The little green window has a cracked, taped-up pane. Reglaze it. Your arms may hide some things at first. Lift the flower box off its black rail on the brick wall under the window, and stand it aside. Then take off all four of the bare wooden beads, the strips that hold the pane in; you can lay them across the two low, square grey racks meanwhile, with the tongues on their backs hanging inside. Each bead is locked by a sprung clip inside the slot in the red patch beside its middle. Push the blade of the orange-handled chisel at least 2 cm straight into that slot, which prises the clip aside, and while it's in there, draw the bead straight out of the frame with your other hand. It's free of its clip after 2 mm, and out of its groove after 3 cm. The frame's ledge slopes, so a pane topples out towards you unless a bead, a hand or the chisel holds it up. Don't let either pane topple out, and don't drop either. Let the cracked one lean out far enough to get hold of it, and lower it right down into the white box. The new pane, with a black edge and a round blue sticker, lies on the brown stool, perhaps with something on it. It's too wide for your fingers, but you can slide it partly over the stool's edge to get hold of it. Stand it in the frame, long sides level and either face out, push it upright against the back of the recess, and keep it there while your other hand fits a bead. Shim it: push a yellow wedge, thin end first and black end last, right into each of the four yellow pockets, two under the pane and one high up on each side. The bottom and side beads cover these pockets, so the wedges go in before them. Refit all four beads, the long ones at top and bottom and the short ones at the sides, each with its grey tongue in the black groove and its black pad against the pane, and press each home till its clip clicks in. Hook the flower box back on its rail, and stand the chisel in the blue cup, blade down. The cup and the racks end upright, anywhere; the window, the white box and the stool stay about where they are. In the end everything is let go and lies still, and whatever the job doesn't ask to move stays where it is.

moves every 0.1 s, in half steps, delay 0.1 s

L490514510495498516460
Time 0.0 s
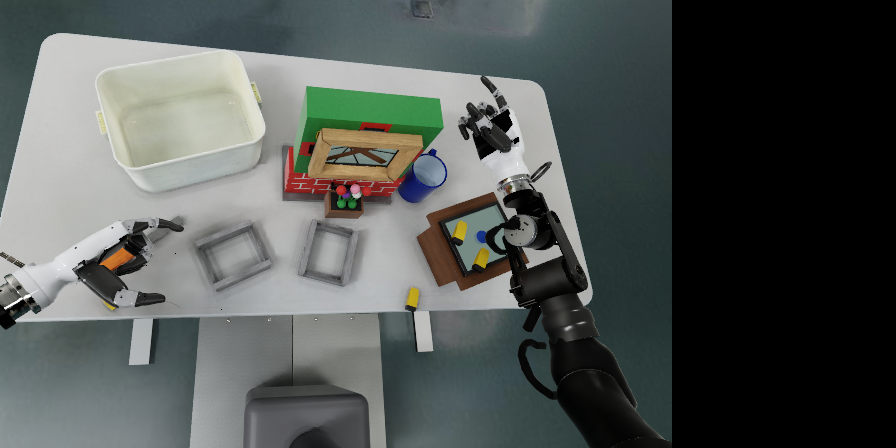C568 R588628357450430552546530584089e618630244 L472645282599497488513517598092e423592209

L481526521491496532460
L477524523490496538479
L475518521492496538500
L477516519492494536500
L479514517492494536500
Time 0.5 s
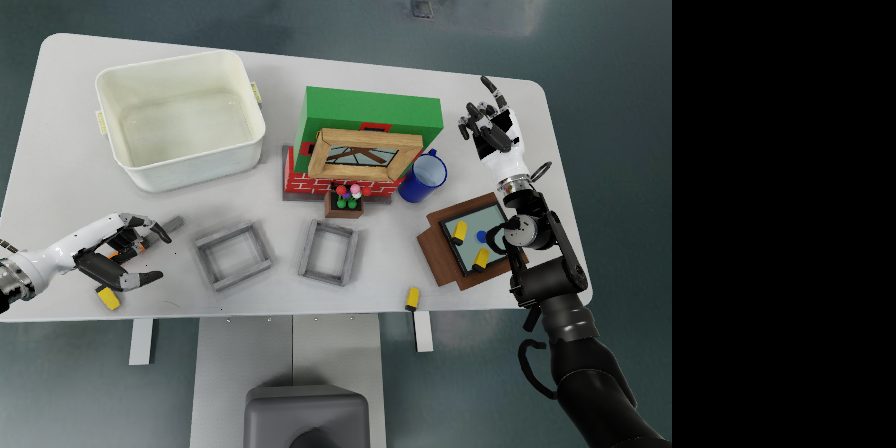C568 R588628357450430552546530584089e618630244 L467652286597524491502528596048e422587209

L483514513492494538500
L485514513494494538500
L487512513492494536500
L487512513492494536500
L489512514492496536500
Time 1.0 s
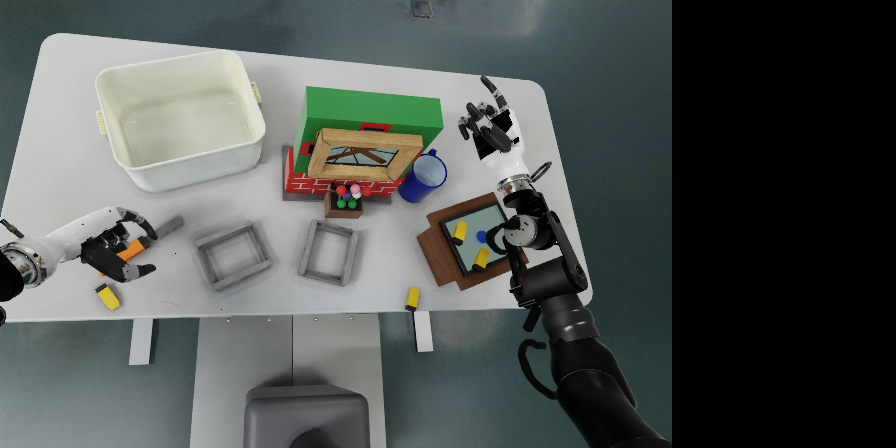C568 R588628357450430552546530584089e618630244 L462657289584554493486535593048e422583210

L491516514492496536500
L491518516492496536500
L489520516490496536500
L485524517489498534500
L483526519489498532500
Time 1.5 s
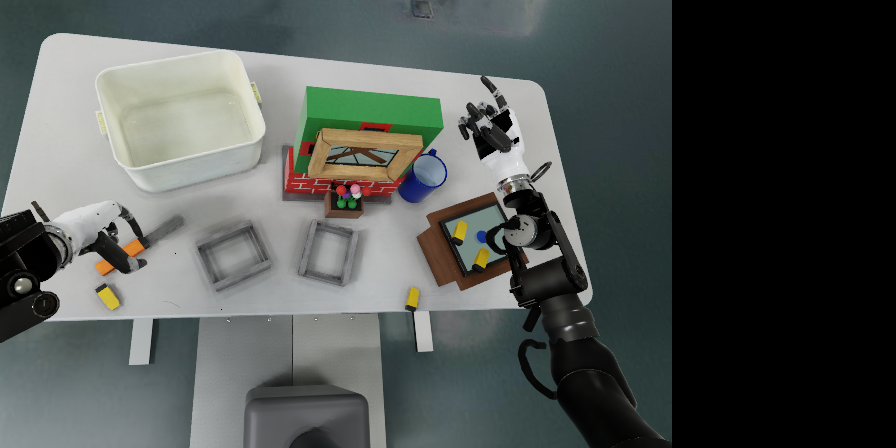C568 R588628357450430552546530584089e618630244 L456663291561579490468536588048e424585216

L491516514493498518500
L495514512495498516500
L486520507493496524500
L491498532501498522500
L494482544507500524500e545422578
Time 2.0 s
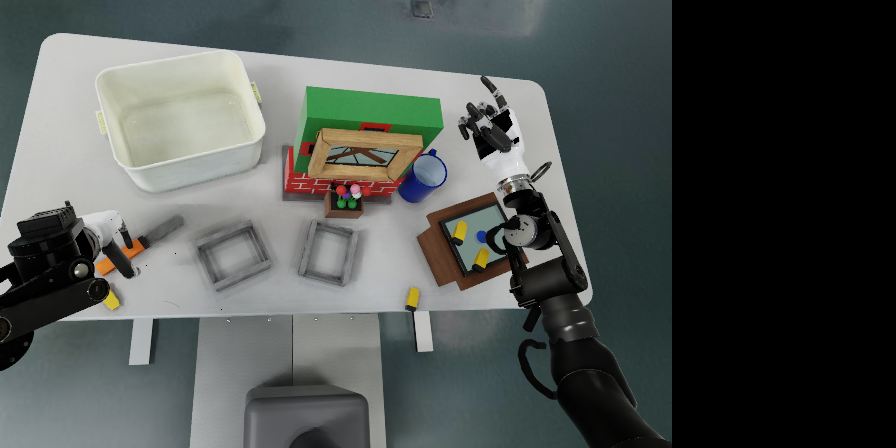C568 R588628357450430552546530584089e618630244 L451672289544588482458538582048e427583227

L500482542507500522500
L508480542507502518500
L509486532505502514500
L509492520504502508500
L505498514501502512500
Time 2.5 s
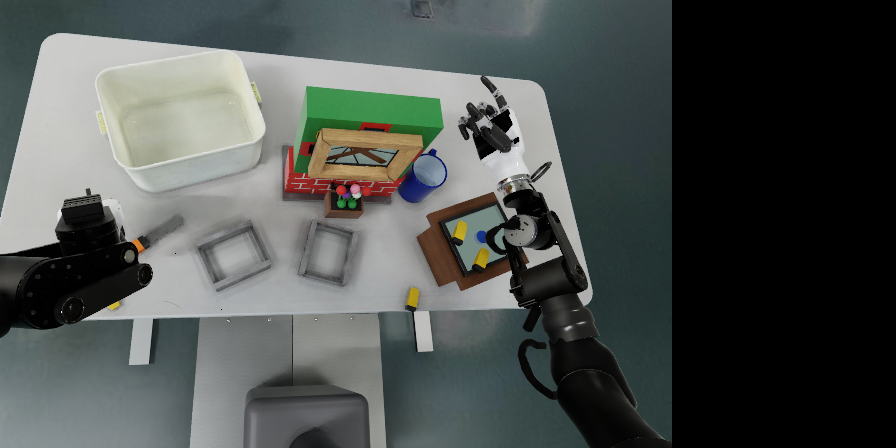C568 R588628357450430552546530584089e618630244 L449672294529594483450530581048e438570242

L498504508499498518500e564468553
L507498518501502520500
L511494523503504516500
L508498510502502508500
L506498506
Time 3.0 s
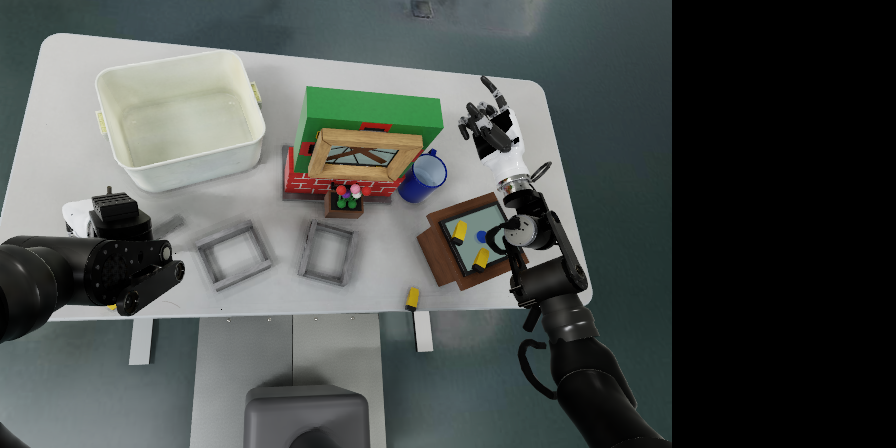C568 R588628357450430552546530584089e618630244 L448673295517597483445523580048e450565252

hold
hold
hold
L500508502504492510500
L502518504505484522500
L519524513505492522500e614518555
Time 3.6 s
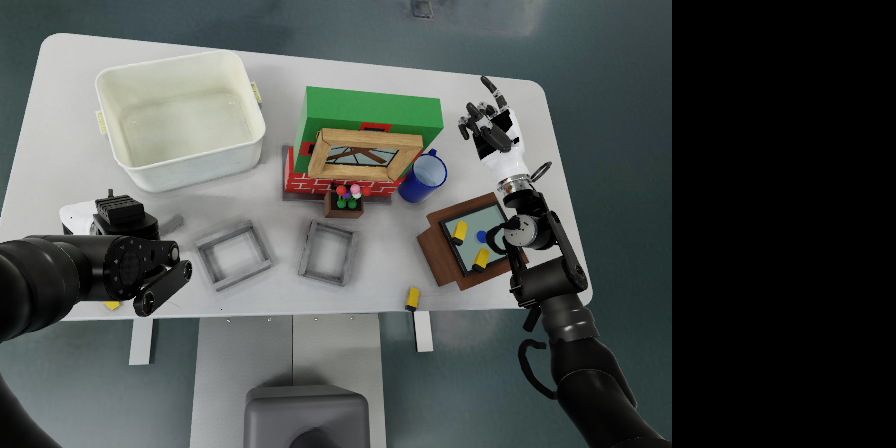C568 R588628357450430552546530584089e618630244 L446674294512598485439519577048e456565255

L523528515503498516500
L514528507502498510500
L506524500
L504520498e534514509
L502516496e536510508
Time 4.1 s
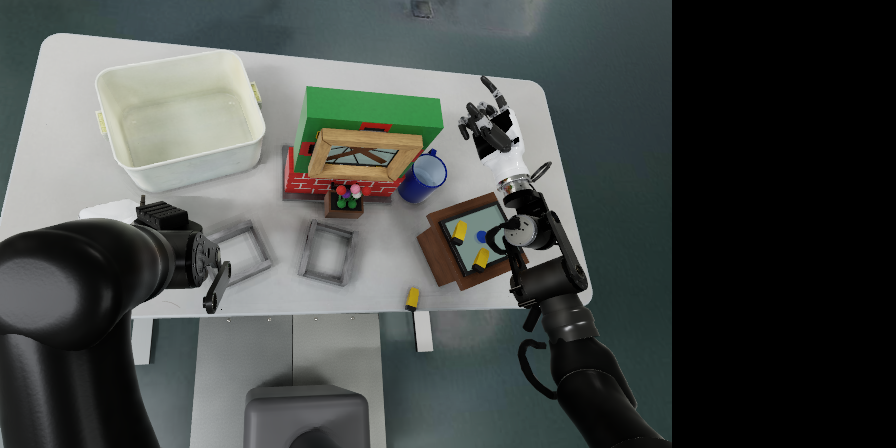C568 R588628357450430552546530584089e618630244 L448680296502599488433510574048e472571263

L510512502
L504510502
L500512498
L500512498e530510505
L500510498e536508506
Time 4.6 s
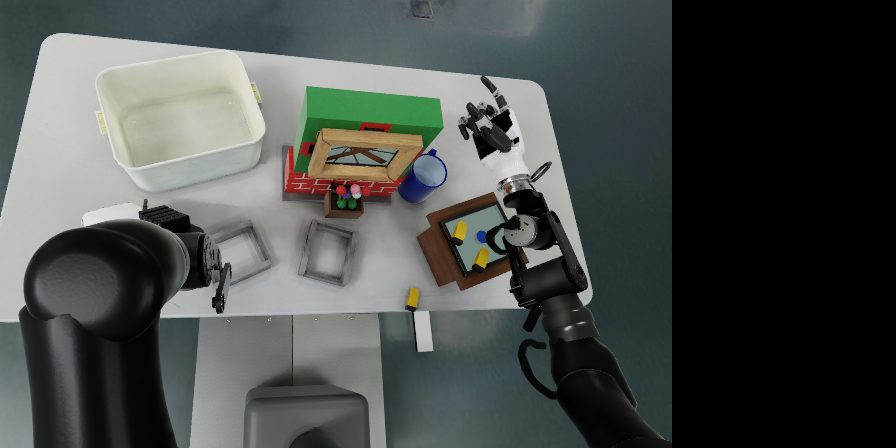C568 R588628357450430552546530584089e618630244 L448683296502599488433510574048e477573264

L510504506
L506502502
L502500500
hold
L500500498500500500460
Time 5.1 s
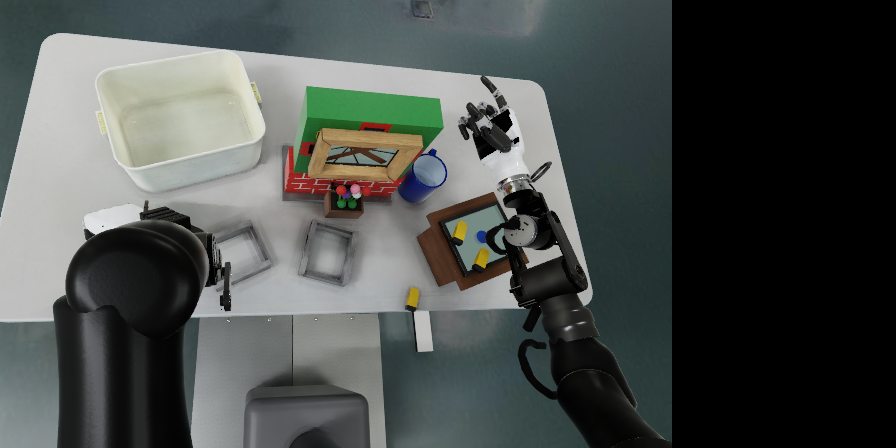C568 R588628357450430552546530584089e618630244 L449683296502599488434510574048e481574265

L500502498500500500460
L500500500500500500482
L500500500500500500483
L500500500500500500483
L500500500500500500483
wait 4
R500500500500500500460 L502470500
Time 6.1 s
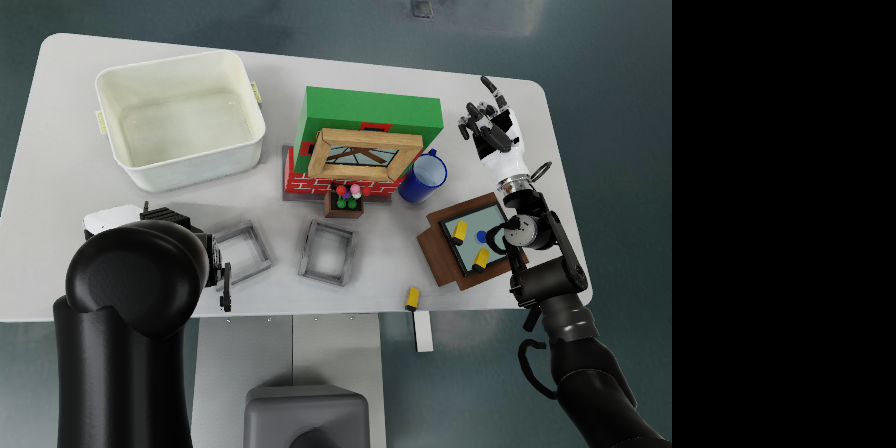C568 R588628357450430552546530584089e618630244 L449683296502599488434510574021e481573264

R500500500500500500460 L506440500498500496490
R500500500500500500475 L504446504
R500500500500500500493 L520450505499500482490
L540450498493500468490e483432473
L526460505499498478490e497452480
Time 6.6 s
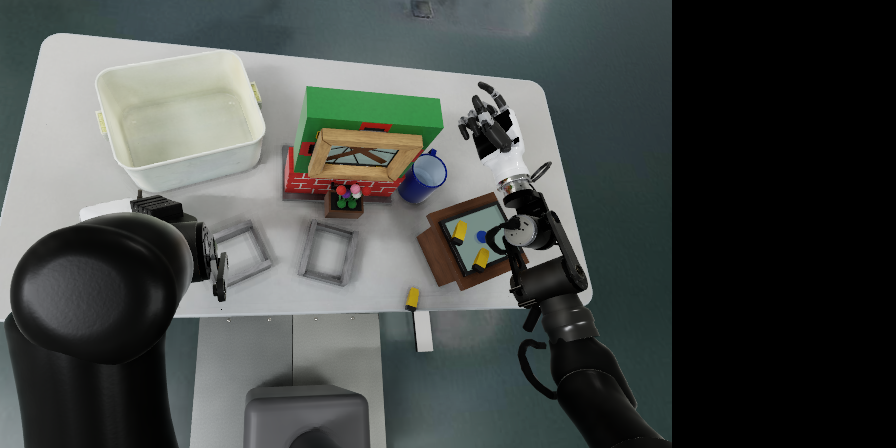C568 R588628357450430552546530584042e618630244 L453673295512598484436520574021e479562262

L534464505499502478490
Re512494503 L550462494495504468490
Re512492503 L536468500499502476490
L536470500499502478490
L552466494495504470490
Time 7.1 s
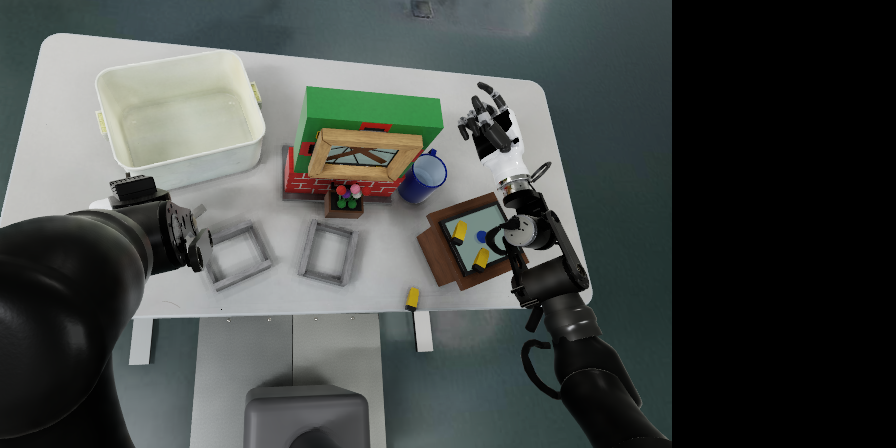C568 R588628357450431552546530584042e619629244 L463665295533592481443535574021e474551256

L540468500499502476490
L540468498499502476490
L554466492495504468490
L542472496497502474490
R487496473494490508500 L540472498499502476490
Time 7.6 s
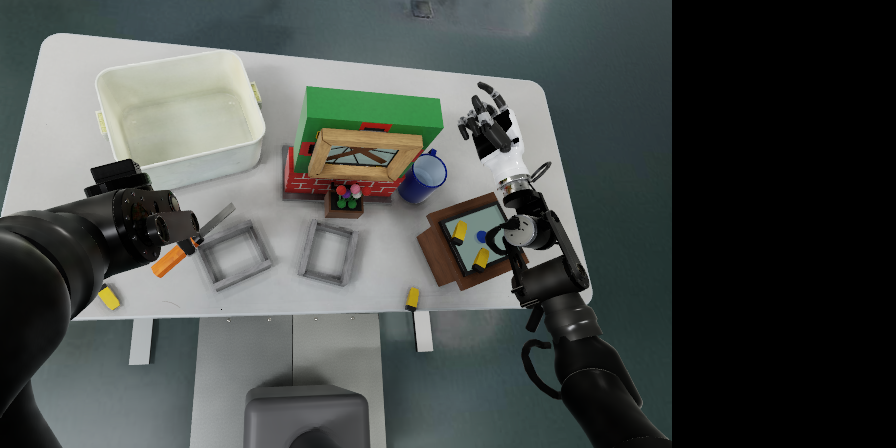C568 R587628357450430552546530584042e620630243 L475657293554581477457551574021e468546250

R474492447489478518500 L554468494497502470490
R480496453491482514500 L542474496497502476490
R480498453491484512500e533508469 L536476496497502478490
R472494443489480516500e534508463 L544474494495502472490
R474500443489482512500 L540476494497500474490e466506489
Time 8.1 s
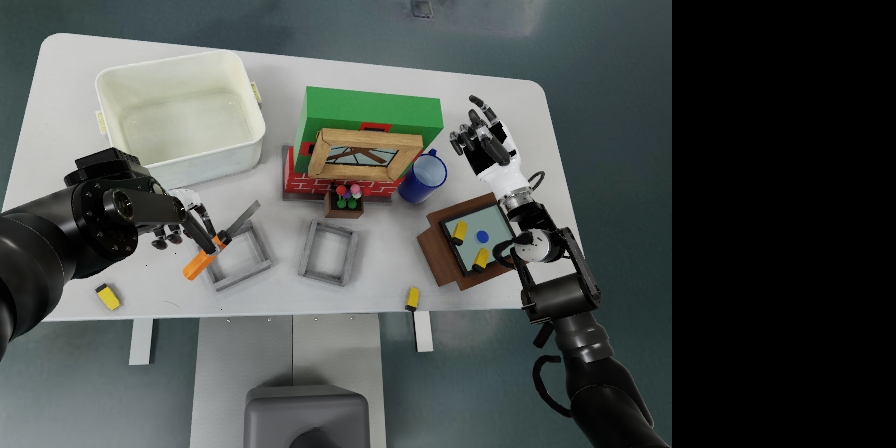C568 R582625347452428550528541587042e626632237 L487651291570566473471561574021e463545247

R478500443487484513500 L536476494497500476490e468508489
R475496437485482515500 L538476490495502472490
R477496439487482513500 L538476494495502474490
R477500439489482516500 L536476494495500474490
R477500435487482517500 L540472494495502472490
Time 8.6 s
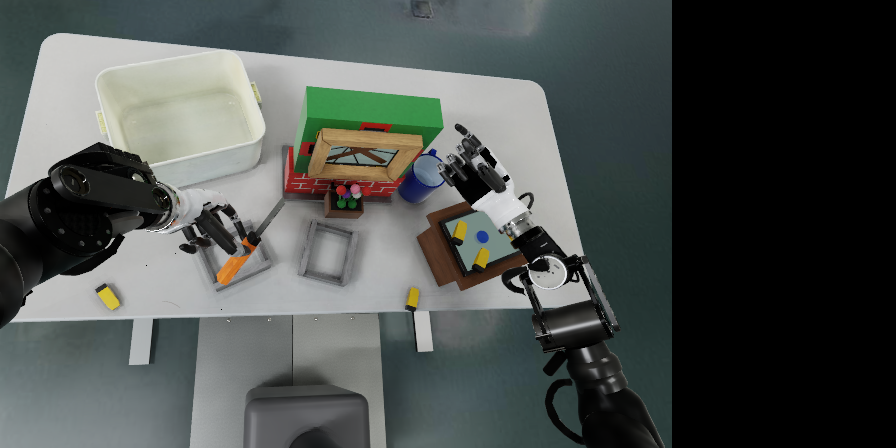C568 R575624331453427550508553585042e631635227 L498644290583546469488569572021e457547245

R479500439487484515500 L534476493495502474490
R479502439487484515500 L536474494497502474490
R477504433487482517500 L540472492497502472490
R479504439489482516500 L536474494497502474490
R479508441489482516500 L536474494495502474490
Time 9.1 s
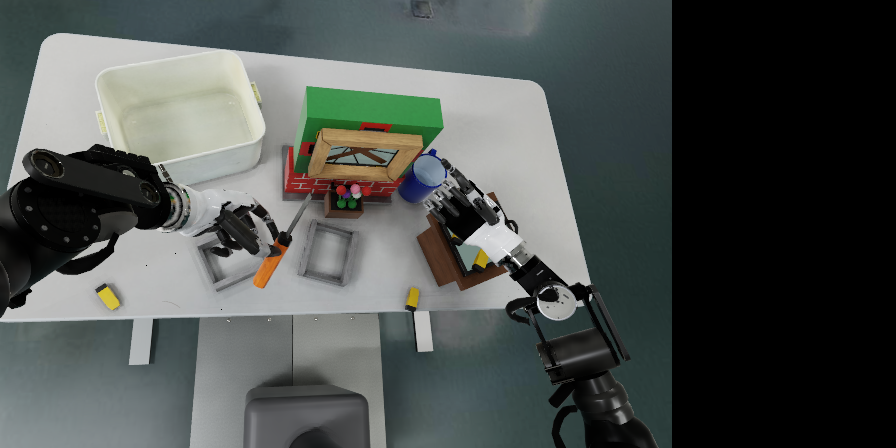C568 R569623316457425551486561578042e634637218 L509637288591524466508571570021e453550245

R477508435489480520500 L542470492495502470490
R480508443489482516500 L536476492497502476490
R480512443489482516500 L538476490495502476490
R477510437491480520500 L551470488495504470490
R480512447491484518500 L540478490495504476490
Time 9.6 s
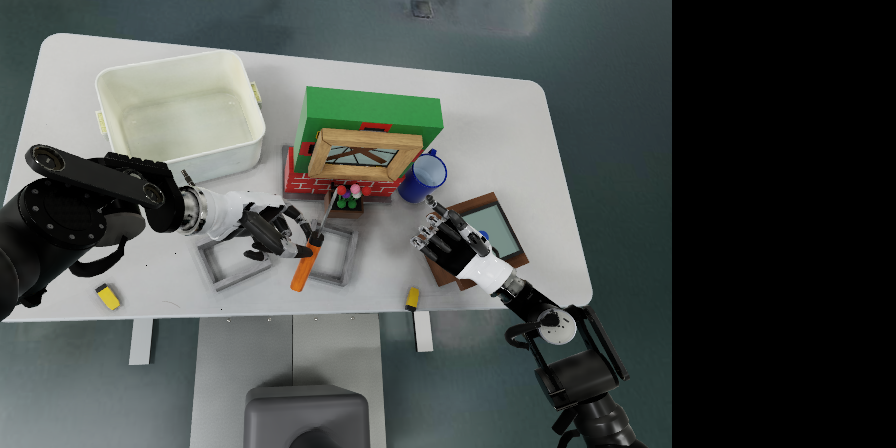C568 R564624301460423550464563568042e635638210 L520629286593500463527569567021e452554247

R482512447491482518500 L541482488495504476490e493528512
R479512437491478522500e515492483 L555474484495506470490e495534516
R484514449491484518500e519490489 L541484486493504478490
R486518451491486516500 L543486484493504478490
R481516441491482520500 L557476482493504470490
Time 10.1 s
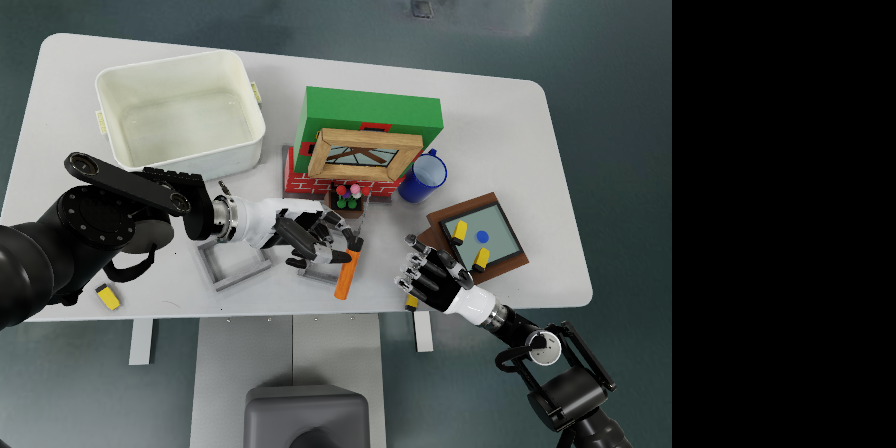C568 R559626287466420549443560557042e637637205 L532622283589477460545563564021e452560251

R482516449491484516500 L547484482493504476490
R482514451489484516500e512492499 L541488482493504480490
R480512447489482518500e516490505 L543482484493504478490
R482514451491484514500 L539484486493502480490
R489508472496490510500 L524492491497502488490e494528506
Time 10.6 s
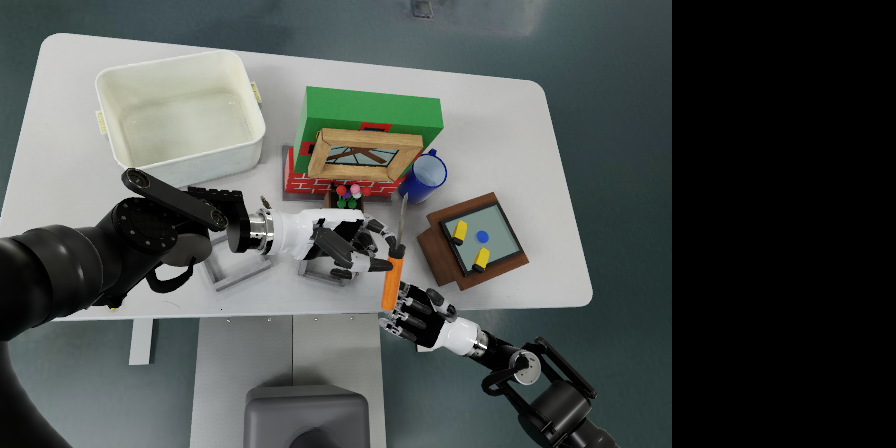C568 R555629274470419551426553542042e638637203 L544616280580456459560554559021e455567255

R491506476496492508500e510494510 L510500494e488522497
R491504474496492508500e513490515 L496506500
R491504476496492506500 L496502502
R493504482498494506500
R493504484498496506500
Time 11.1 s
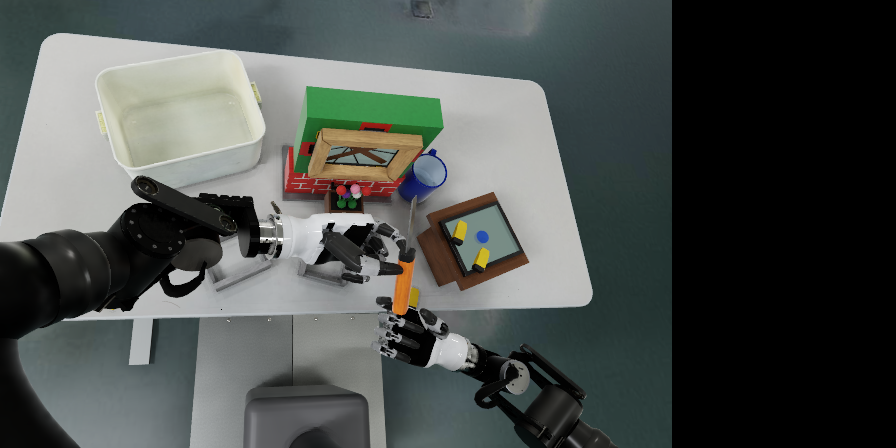C568 R552630267472419552420549534042e639636204 L546615279578453459562552558021e454570256

R495504488498496504500e509492514
R497502488498496504500e513490521
R498502492 Le490508496
R496502492498498502500 Le490508496
R496502490498496504500 L498504502
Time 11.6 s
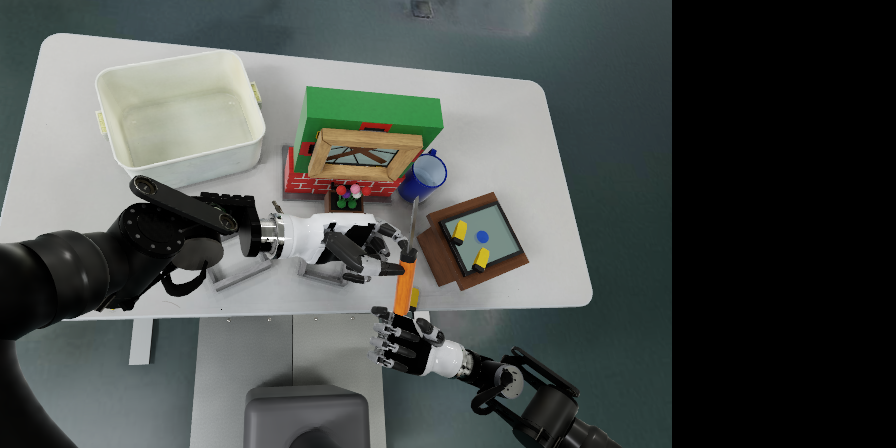C568 R551631264473419552418547531042e640635206 L546615279578453459562552558021e453571256

R496500490
R498500496e505494512
Re507494512
hold
hold
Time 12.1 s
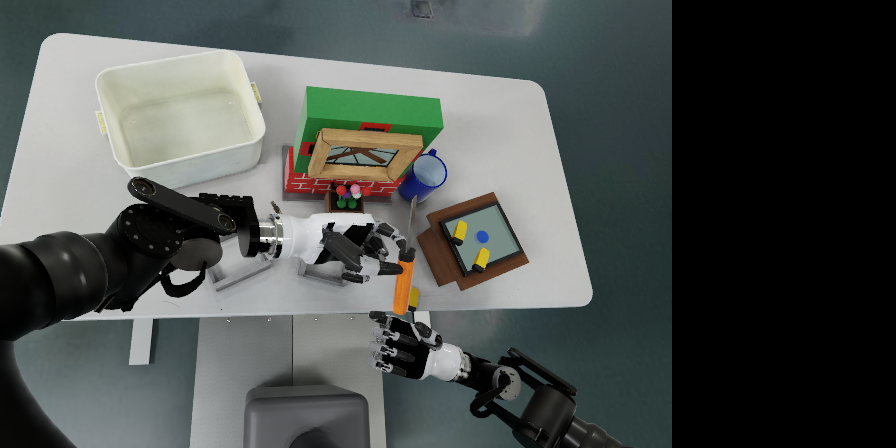C568 R551631263474419553417547530041e640635208 L546615279578453459562552558021e453571255

hold
hold
R498492506
R495482512500498504500
R495476518
R491474518
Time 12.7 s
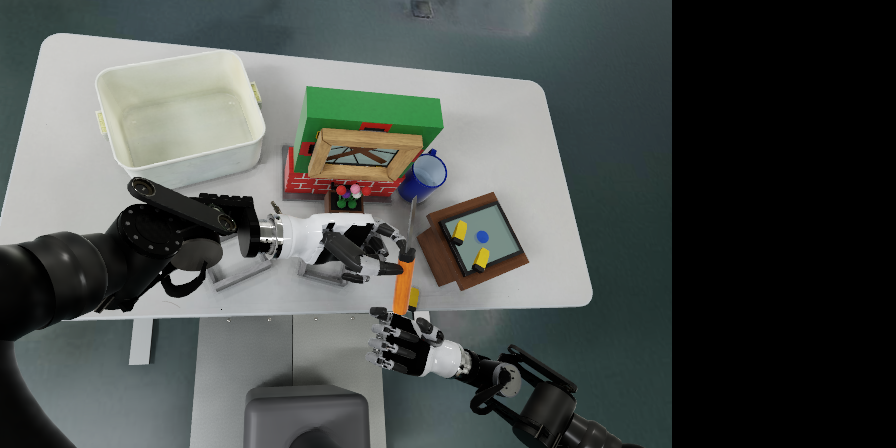C568 R551629265475419553416545529041e640634209 L546615279578453459562552558021e453572255

R491470518e509490526
R491470518e509488526
R494484510
R498494504
hold
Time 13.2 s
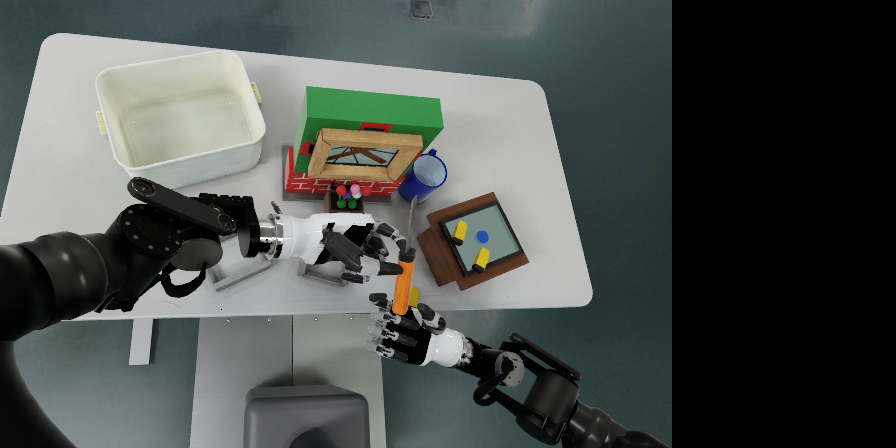C568 R549623268475418552415545529041e641633213 L546615279578453459562552558021e453572255

hold
R500502500500500498461
R500502500500500498461
R500500500500500500487
R500500500500500500487
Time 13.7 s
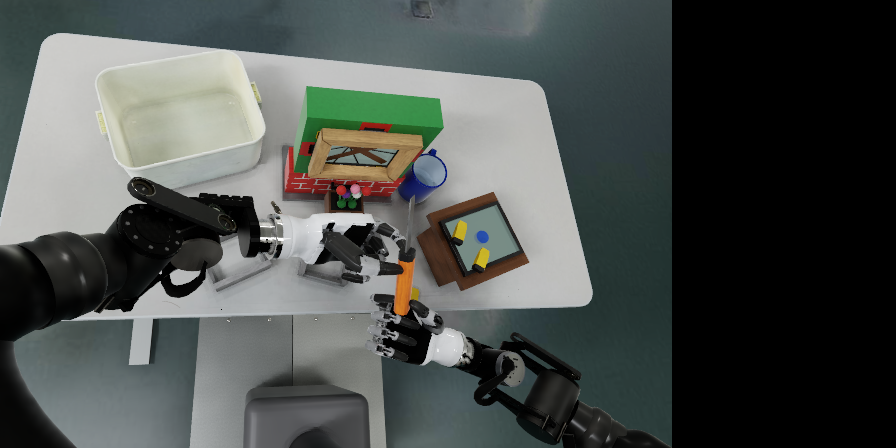C568 R549623268475419552416545529017e641633214 L546615279578453459562552558021e453572255

R500500500500500500487
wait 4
L500500500498500500525
L500500500498500500525
L500500500500500500516
L500500500500500500505
hold
hold
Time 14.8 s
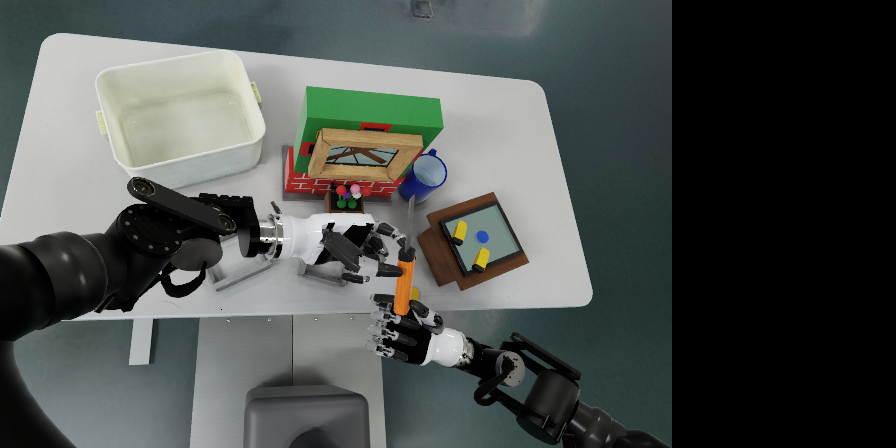C568 R549623268475419552416545529017e641633214 L546615279578453459562552558035e452572255

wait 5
L477514511498498500540
L455528522496498500540
L465532524482492495530
L485526519470486489515
L498526510467488487507
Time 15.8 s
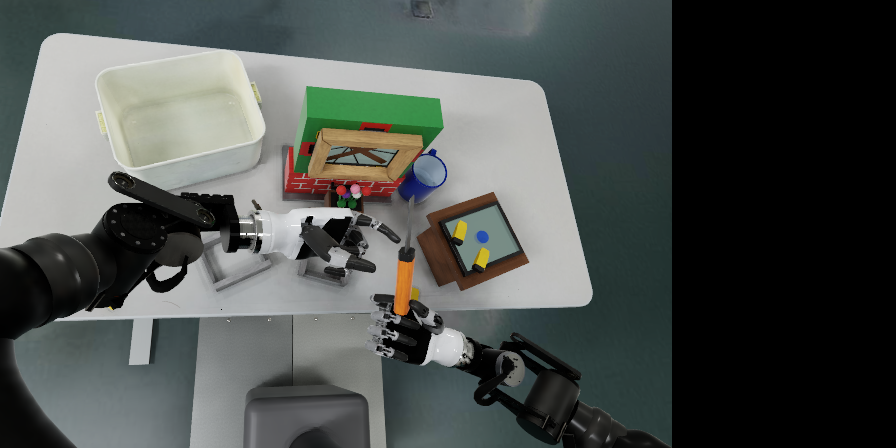C568 R549623268475419552416545529017e641633214 L540619283578447467561555556081e451576255

L500526508465488486500e494544500
L500528508465488486500e494544498
L496530510465486486500
L500528510467488487500
L502526508467488487500
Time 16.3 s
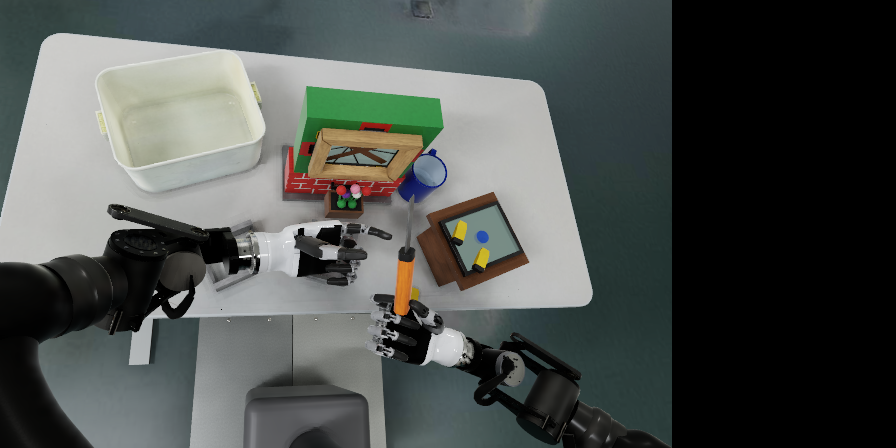C568 R549623268475419552416545529017e641633214 L540625287573432495563563546083e451586256

L502528510467488485500
L502528508467490485500e496548492
L504530508467490485500e493550488
L498534510465488484500
L502530510465488484500
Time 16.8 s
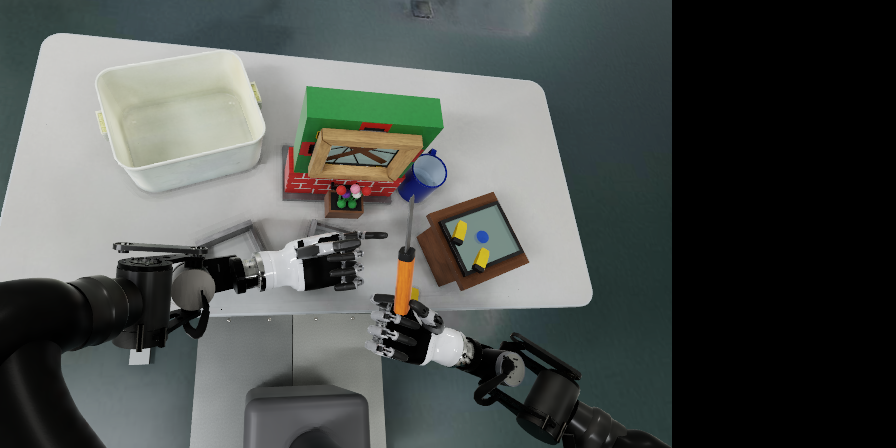C568 R549623268475419552416545529017e641633214 L540631291561425525567566533083e452595255

L506526510467488485500
L506526508467490483500e495546482
L506526508467490483500e491552476
L498538508465488486500
L502532508465490484500
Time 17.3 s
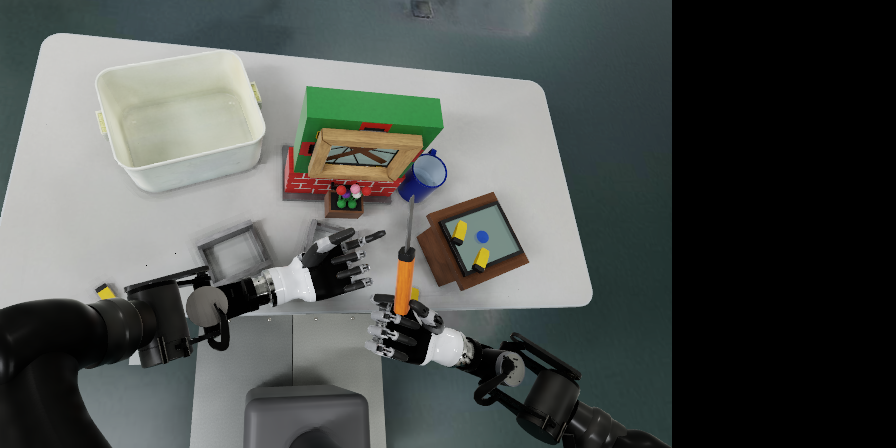C568 R549623268475419552416545529017e641633214 L540637295546429553574564521083e452605251

L506526508467490483500
L506524508467490483500e497540476
L504526508467492483500e493542472
L500534504465492484500
L502530506465490484500
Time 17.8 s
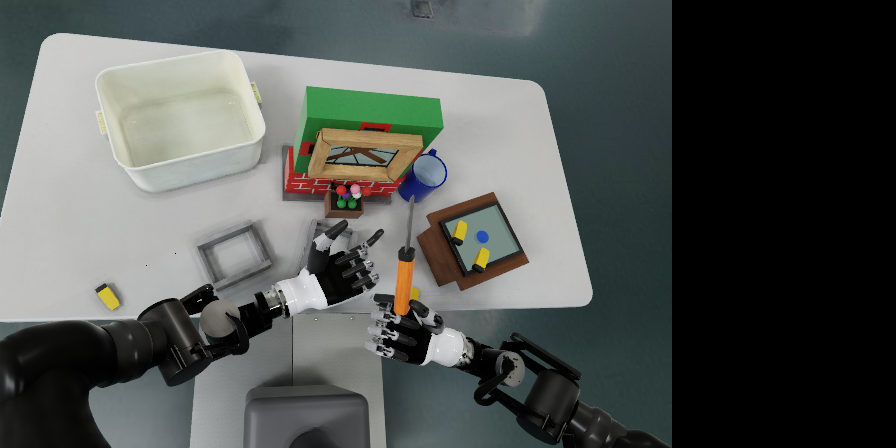C568 R549623268475419552416545529017e641633214 L540643299530443577582556510083e452613247

L504522506467490483500
L506522506467492483500
L506524508467492483500
L504524508467492483500
L504526506467492483500e501524480
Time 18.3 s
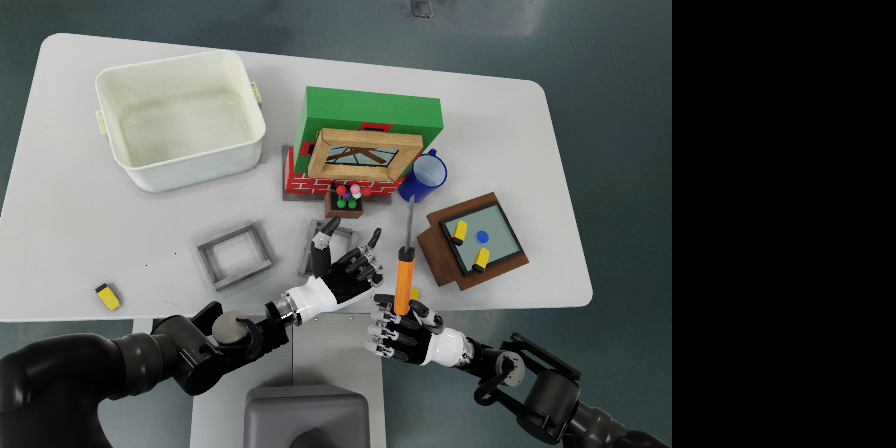C568 R549623268475419552416545529017e641633214 L540649302514466593589545503083e453618244

L504524508467492483500e501524480
L502528506465492482500
L502526508467492483500
L502526510467492483500
L504526510467492481500
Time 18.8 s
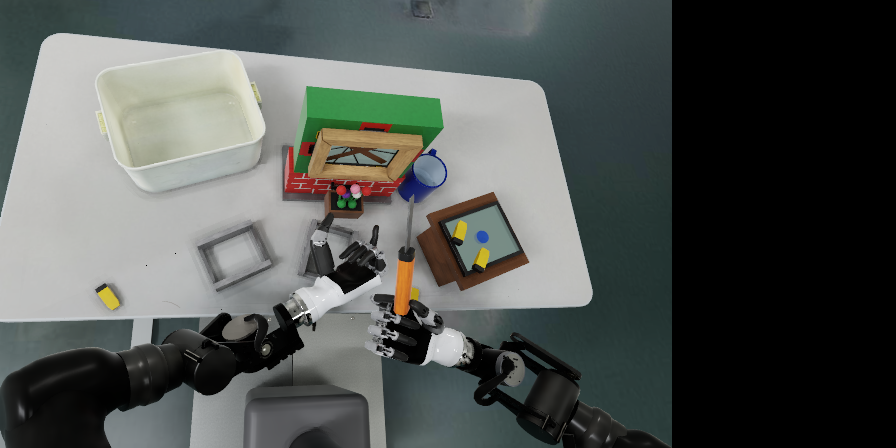C568 R549623268475419552416545529017e641633214 L540655306503495600595530499083e454623241

L504524510469490481500
L502526510469490483500
L502526508469492483500
L502516504482496489500
L502514504484496489500
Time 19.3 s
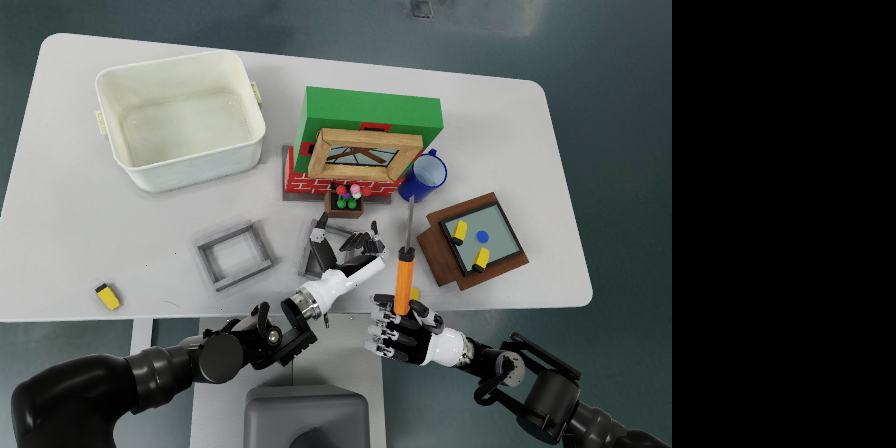C568 R549623268475419552416545529017e641633214 L540661309496522597599515501083e455626239

L502514506483494487500
L502512504484496489500e507518480
L502510502488498493500e505518480
L500516496488496493500
L502512500488496491500
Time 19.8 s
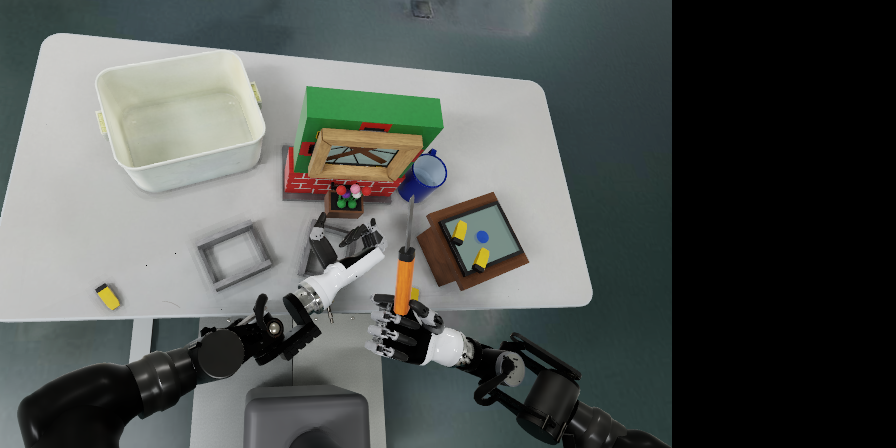C568 R549623268475419552416545529017e641633214 L540664310494534594600506504083e456629236

L504510502488498491500
L502508504488496491500
L502508502490496494500e507518478
L502504498494500496500e505516478
L502510492
